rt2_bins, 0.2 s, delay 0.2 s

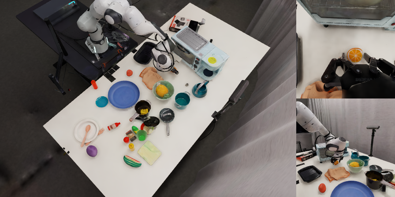R 651 241 20, 0 50 -86, 100 -2 -1, 76. Camera 1142 -617 1380, -30 34 -89, 74 67 0

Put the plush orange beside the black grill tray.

0 128 128 127 127 127 131 148
